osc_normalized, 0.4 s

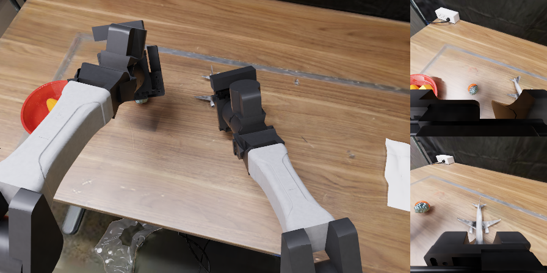R 604 55 14, 74 43 -53, 50 -87 -1, 14. L 562 242 104, 67 19 -72, 34 -94 7, 68. Camera 155 3 751, 45 10 -89, 22 -98 0

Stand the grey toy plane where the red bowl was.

[-0.001, 0.001, -0.003, 0.001, -0.004, -0.005, 1.00, 0.000, 0.003, 0.010, -0.002, -0.014, 0.010, -0.83]
